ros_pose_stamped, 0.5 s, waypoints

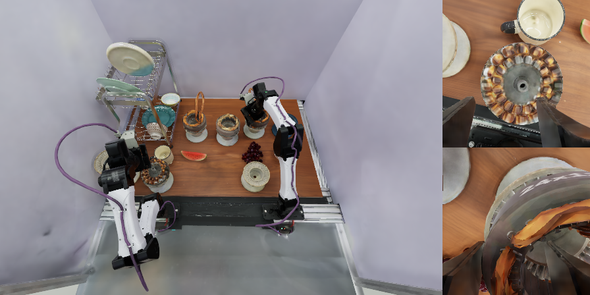R 486 -175 120, 29 26 -92, 65 -76 -1, 57. L 155 347 254, 69 18 -70, 26 -97 0, 57. Camera -182 5 961, 50 0 -86, 1 -100 1
right_pose: {position: {x: 0.4865, y: -0.1748, z: 0.1198}, orientation: {x: -0.921, y: -0.336, z: -0.184, w: 0.072}}
right_gripper: {position: 0.0568}
left_pose: {position: {x: 0.1547, y: 0.3467, z: 0.2543}, orientation: {x: -0.915, y: -0.119, z: -0.382, w: 0.051}}
left_gripper: {position: 0.0566}

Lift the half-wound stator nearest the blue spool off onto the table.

right_pose: {position: {x: 0.4844, y: -0.1704, z: 0.1114}, orientation: {x: -0.918, y: -0.347, z: -0.178, w: 0.072}}
right_gripper: {position: 0.0571}
left_pose: {position: {x: 0.1549, y: 0.3467, z: 0.2545}, orientation: {x: -0.915, y: -0.119, z: -0.382, w: 0.051}}
left_gripper: {position: 0.0577}
